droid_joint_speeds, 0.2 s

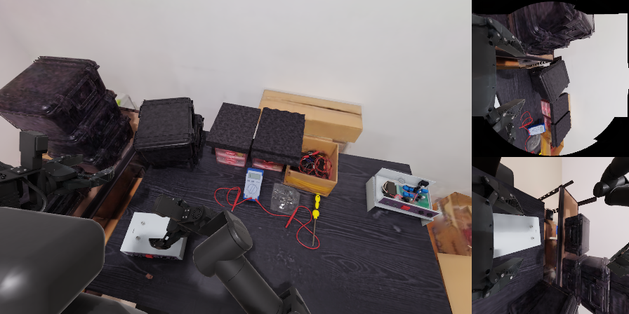R joints -8 -33 37 -139 2 53 55, 283 68 154, 1 80 -60, 100 0 2, 108. L joints 1 48 21 -154 130 63 83, 369 225 327, 81 -11 -58, -15 -99 -2, 108. Camera 89 -242 861, 58 13 -81, 21 -98 0

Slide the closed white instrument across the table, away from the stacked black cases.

[-0.45, 0.27, 0.58, 0.41, 0.11, -0.02, 0.17, 0.00, 0.00, 0.00, 0.00, 0.00, 0.00, 0.00, 0.00, 0.00]
